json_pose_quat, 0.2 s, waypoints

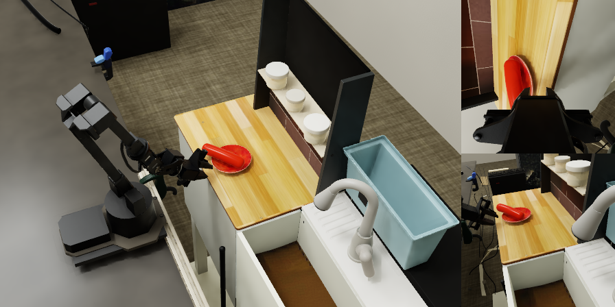R 194 53 26, 76 17 -63, -61 -16 -78, 21. Camera -106 -815 1030, 27 64 -72, 92 -39 0
{"arm": {"position": [0.194, 0.053, 0.026], "rotation": [0.333, -0.712, 0.555, -0.272], "gripper": 0.021}}

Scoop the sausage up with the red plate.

{"arm": {"position": [0.196, 0.055, 0.058], "rotation": [0.333, -0.712, 0.557, -0.269], "gripper": 0.022}}
